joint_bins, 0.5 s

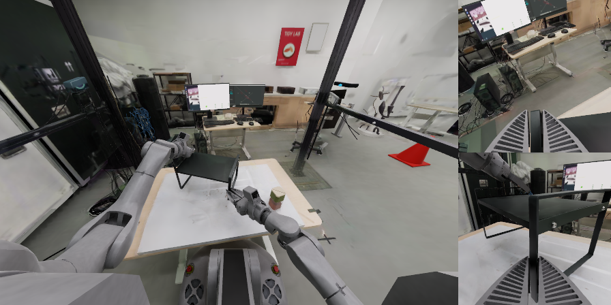R joints -93 -16 -17 -117 3 -16 16, 363 20 118, 77 57 -29, 60 -80 0, 12. L joints 48 20 8 -98 1 56 -16, 631 271 214, 86 -7 -51, -23 -94 -25, 20. Base. Camera -114 23 673, 84 0 -55, 0 -100 0

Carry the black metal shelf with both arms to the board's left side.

180 124 113 174 135 133 166 0 146 126 98 113 131 141 148 0 128 128 128
